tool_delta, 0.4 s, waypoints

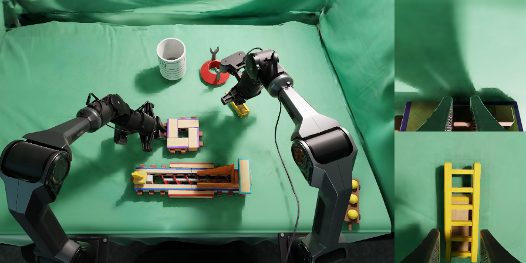R 144 789 438, -7 99 11, 87 1 50, 29. L -95 832 335, 50 87 1, -2 0 100, 13. Camera 851, 1 92 38, 100 -1 0

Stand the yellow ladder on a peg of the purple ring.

R502502536499500500520 L500500500500500500487
